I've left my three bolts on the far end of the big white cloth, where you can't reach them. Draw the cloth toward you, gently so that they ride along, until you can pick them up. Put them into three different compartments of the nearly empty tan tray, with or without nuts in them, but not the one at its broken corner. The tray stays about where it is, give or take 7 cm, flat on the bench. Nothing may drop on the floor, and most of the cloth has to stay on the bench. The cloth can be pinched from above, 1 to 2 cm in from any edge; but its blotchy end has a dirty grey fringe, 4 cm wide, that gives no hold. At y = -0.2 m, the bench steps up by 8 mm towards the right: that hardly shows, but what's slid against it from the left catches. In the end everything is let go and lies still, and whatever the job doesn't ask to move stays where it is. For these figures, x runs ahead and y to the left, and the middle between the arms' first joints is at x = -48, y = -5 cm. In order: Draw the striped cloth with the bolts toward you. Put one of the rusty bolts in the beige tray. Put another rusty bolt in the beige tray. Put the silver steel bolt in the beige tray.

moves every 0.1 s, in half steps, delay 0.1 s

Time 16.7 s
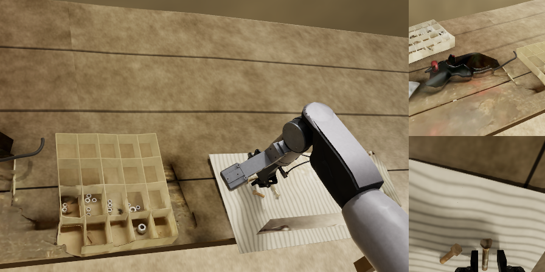C548 R598706401503598521445484582021e624626313 L429656291508557582599501489071e463662181

hold
hold
hold
R500504500499500498480
R501506502499500498480
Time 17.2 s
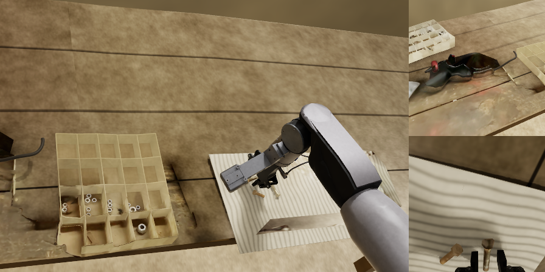C548 R599707401504598522445484582011e623626313 L429656291508557582599501489071e463662181

R498504501500500500490
R499504498500500500492
R499504498500500500492
R502504499500500500492
R502504499
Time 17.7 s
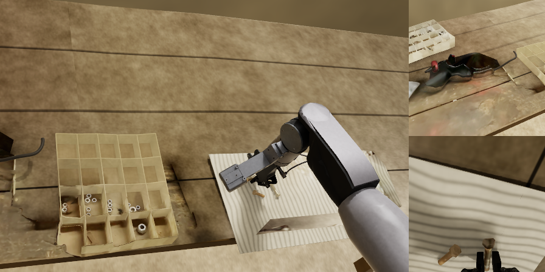C548 R598707401504597522445484582008e623625313 L429656291508557582599501489071e463662181

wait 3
R501482497
R497460495
R477434488501478497492
R458418482501458497492
R422440468501440493492
R394468459500432491492
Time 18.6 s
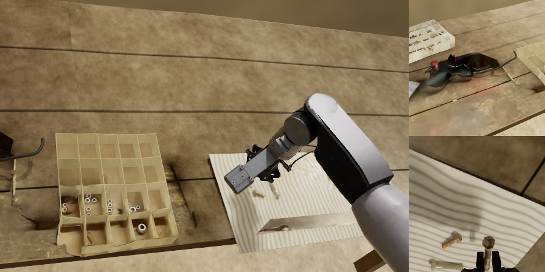C548 R591695396502598522426487565008e625621313 L429656291508557582599501489071e463662181

R374492447497428490492
R372498448499428489492e455474509
R372500448500428491492e446474510
R378498449499428489492
R388498455500434491493
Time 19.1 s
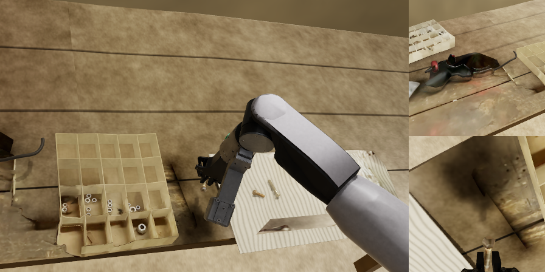C548 R560696383497598518400496507008e616617314 L429656291508557582599501489071e463662181

R394498459501442493493
R422498471500460496493
R439498477500474496493
R472496491501488497493e474486499
R486496496e488486500
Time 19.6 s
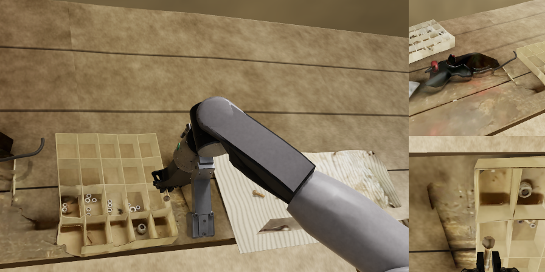C548 R542697375495599516403499474008e605616315 L429656291508557582599501489071e463662181

R504492507
R497494504
R497494502
R497494502
R498496501
hold
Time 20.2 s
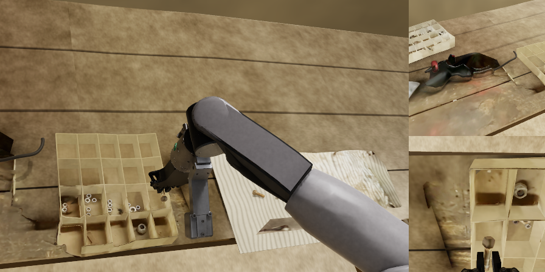C548 R542696376496598517403500474008e604615315 L429656291508557582599501489071e463662181

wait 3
R500508500
R499516498
R498526497
R498532497
R501534497
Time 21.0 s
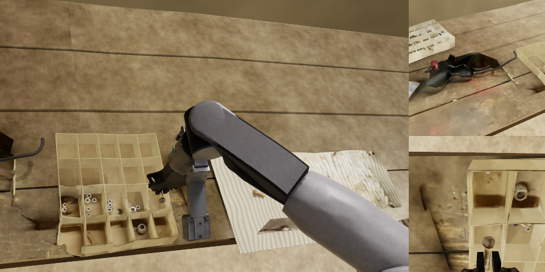C548 R542699376495598517403500474008e603617314 L429656291508557582599501489071e463662181

R501534497
R501530497
R501524497
R501514497
R502508499
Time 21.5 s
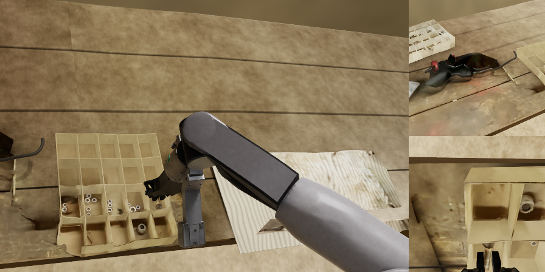C548 R542705375496598517403500474008e602619314 L429656291508557582599501489071e463662181

hold
hold
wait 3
R499498498498500501514
R499496498498500501508
R500478500500500500506
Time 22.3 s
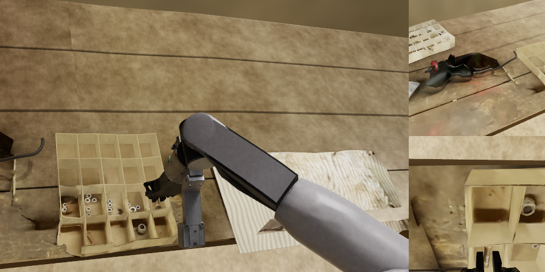C548 R542705375495599516403500475016e603619314 L429656291508557582599501489071e463662181

R500460500
R516436505497526506500
R532422505489552513500
R565444518485568515500
R585474525484574516500
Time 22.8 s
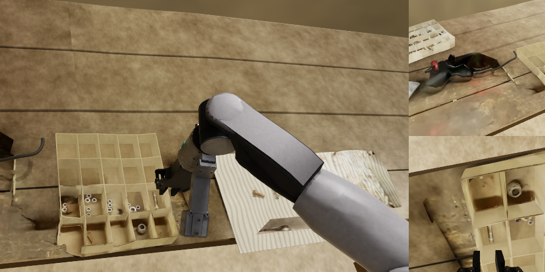C548 R547693375493599511400492505016e610615315 L429656291508557582599501489071e463662181

R602496527484576516500e573490496
R601500524482576517500e574490493
R605498528483576514500
R604496526484578516500
R602500523484578516500
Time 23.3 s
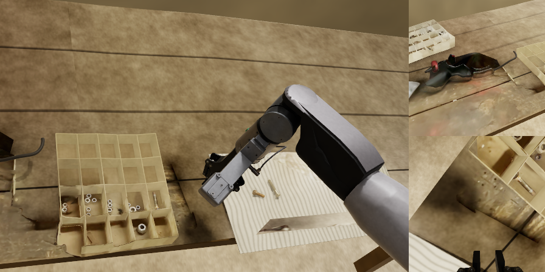C548 R569692381483599504425485564016e625614313 L429656291508557582599501489071e463662181

R601500521482576517500
R599502520482576517500
R601502521482578517500
R599508520482576517500
R598512523482574517500e540506482
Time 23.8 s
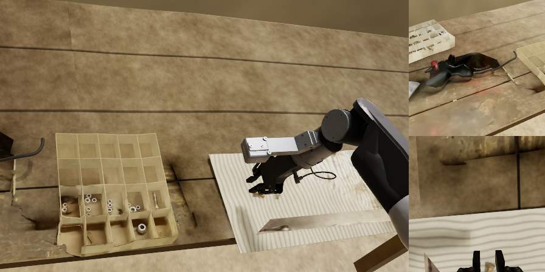C548 R593692386471596504486491599016e639617309 L429656291508557582599501489071e463662181

R580514517486556512500e529504486
R570512514492540507500
R533506506496520505500
R514502501498506501500
hold
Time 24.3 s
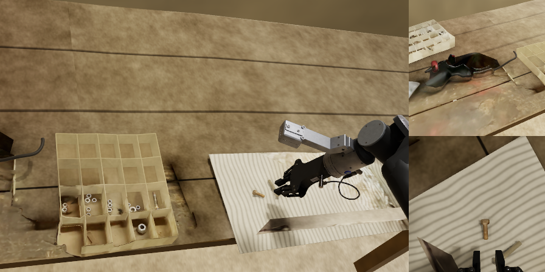C548 R608695389465593508523500597016e644619306 L429656291508557582599501489071e463662181

R497498499
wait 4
R492510502500498500500
R486520503500494500500
R477534504500490500500
R475540505500490500500
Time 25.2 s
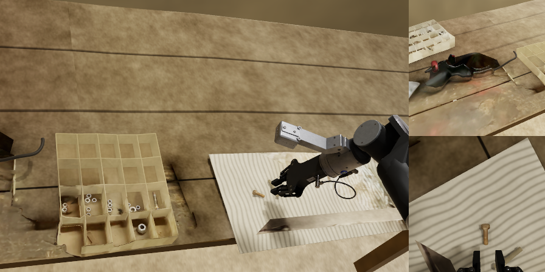C548 R606697390465593507520500598016e642620307 L429656291508557582599501489071e463662181

R479544503498492501500
R485542502498494501500
R491534500
R492526498
R496514500
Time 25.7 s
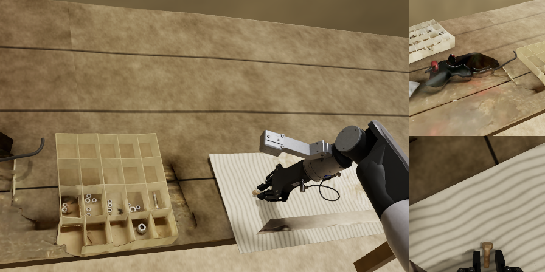C548 R602706391464593505515500599016e634625310 L429656291508557582599501489071e463662181

R498506501
hold
hold
hold
R497504499500500500484
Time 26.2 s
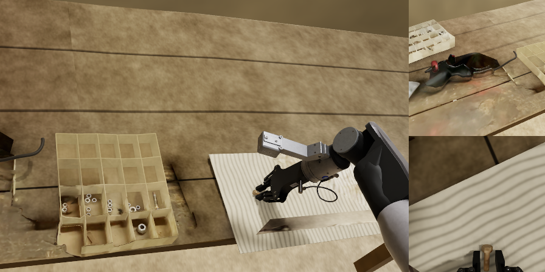C548 R602707391464593505515500599016e633625310 L429656291508557582599501489071e463662181

R498506501500500500484
R498504501500500500491
R500504500500500500491
R501504497500500500491
hold
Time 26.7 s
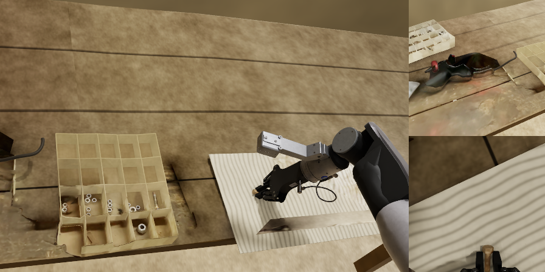C548 R601707391464593505515500599010e633626310 L429656291508557582599501489071e463662181

hold
hold
hold
R502482499
R503460498
R482432501503516501491
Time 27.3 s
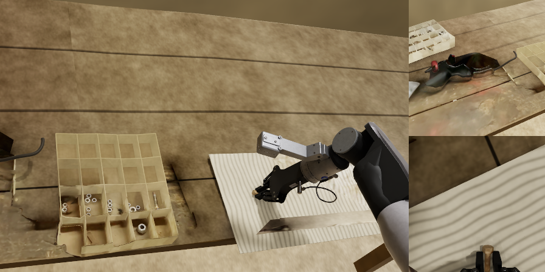C548 R601705390464593504515501599010e635624310 L429656291508557582599501489071e463662181

R463418503503534501491
R414440498503542501491
R380470499503548501491
R358490488501548502491
R357500486501550502491
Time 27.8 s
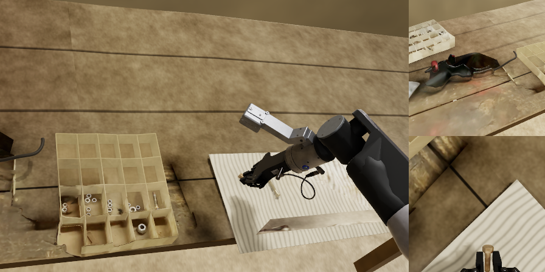C548 R584695391470593518551500586010e640621308 L429656291508557582599501489071e463662181

R354502486499548503491
R351506483497548504491
R349506484497554504491
R347504489499564498491e352538510
R336506482496566497491e330530504
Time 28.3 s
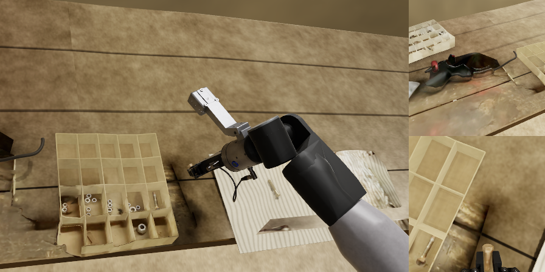C548 R554695391478592532582500558009e619632311 L429656291508557582599501489071e463662181

R330508474495568498491e311514494
R352508466492558498491e326498488
R381508464492540498491e357484482
R437496482497514499492
R492490507
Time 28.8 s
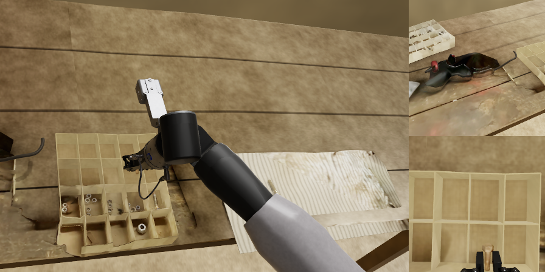C548 R527697386490594534596501527009e593634310 L429656291508557582599501489071e463662181

R505492509
R501492506
R500492504
R500492504
R500494504
R502498503
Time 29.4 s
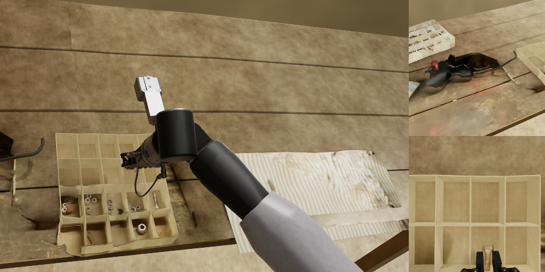C548 R527696387491593534597500525009e591633310 L429656291508557582599501489071e463662181

hold
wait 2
R499508503500498500492
R499518503
R500530500
R497536499
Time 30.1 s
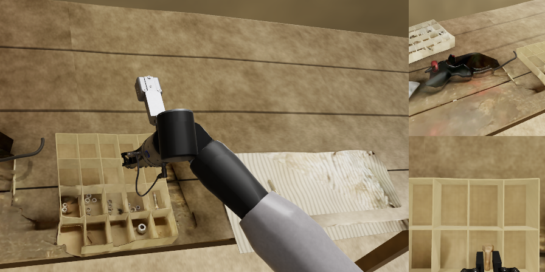C548 R527699388491593535597500526009e590633309 L429656291508557582599501489071e463662181

R498536497
R500530496
R500518496
R500508496
R498502497
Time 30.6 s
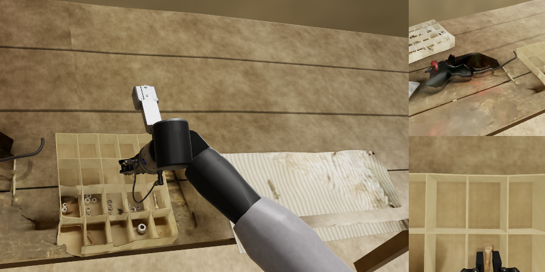C548 R527704388491593535597500526009e589634309 L429656291508557582599501489071e463662181

R498502497
hold
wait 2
R500500500500498500514
R498498501501498502507
R501480497500500500505
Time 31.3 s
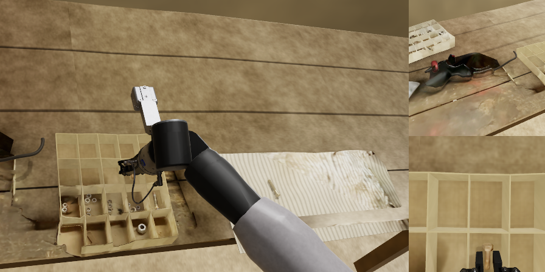C548 R527704388490593535596500527017e591634309 L429656291508557582599501489071e463662181

R504464495
R519440496501496502500
R540426498501494502500
R588452506503492501500
R617480512503490501500e629494513
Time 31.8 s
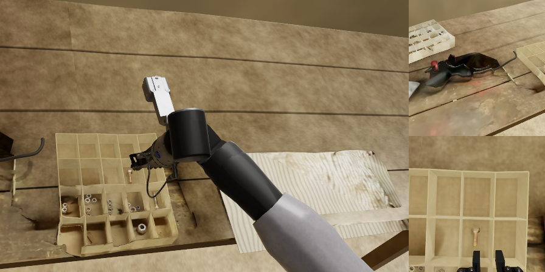C548 R533693386489593534596500529017e600634311 L429656291508557582599501489071e463662181

R643504514499492498500e637490503
R647500516501490497500
R640496513502490499500
R641502510502492499500
R640502508500492500500
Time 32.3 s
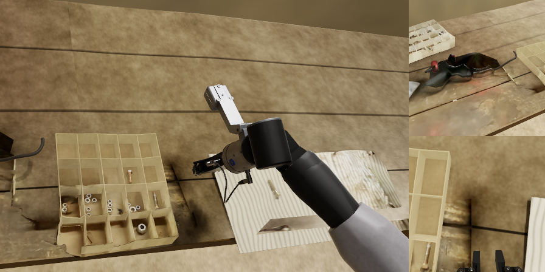C548 R565692389486593534593500538017e629632310 L429656291508557582599501489071e463662181

R642502508499490498500e593470469
R642502508499492498500e585460468
R644500511501492497500
R629504510500492500500
R616508506500494500500
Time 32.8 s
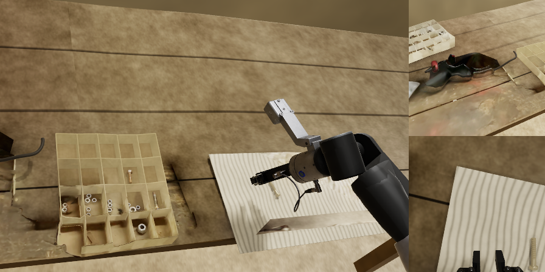C548 R601693392482593532588501547017e650626302 L429656291508557582599501489071e463662181

R590510505
R566508504499498498500
R532504500e509482495
R513498502
R504496503
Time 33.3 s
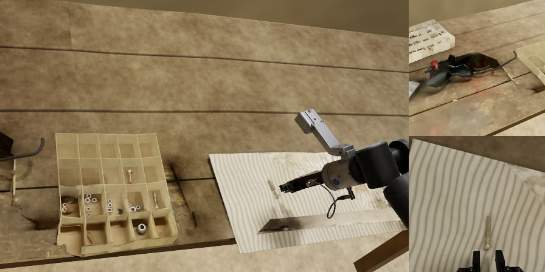C548 R614695392482593531587501549017e656622299 L429656291508557582599501489071e463662181

hold
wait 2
R497510506500502500500
R493522513
R489534518500504500500
R487540519500506500500
